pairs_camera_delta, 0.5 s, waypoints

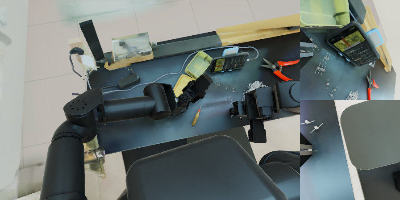R 368 55 739, 0 22 98, -100 0 0, 4. L 249 -77 761, 67 -43 60, 63 76 -16, 9. Camera 748, 0 -21 -98

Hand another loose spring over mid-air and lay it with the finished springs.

R: position x=-28 y=-51 z=-25 rotation rx=-16.1 ry=-1.3 rz=+29.6 grip=-4 | L: position x=-1 y=+15 z=-44 grip=+1
